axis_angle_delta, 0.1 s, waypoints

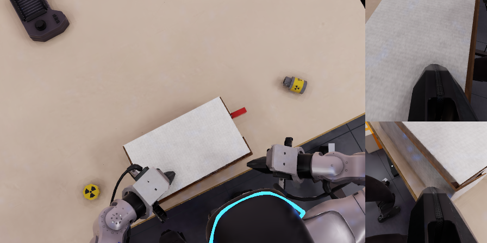R 149 -107 70, 41 72 -55, 86 -51 -2, 0. L 197 61 89, 26 -78 -57, -95 -32 -1, 0. Camera 123 67 918, 20 -9 -98, -41 -91 0

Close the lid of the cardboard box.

right position: 0.8 0.4 0.0; rotation: -0.44 -0.72 -0.53 0.7
left position: -0.4 0.2 -0.4; rotation: 0.41 0.91 -0.08 1.8
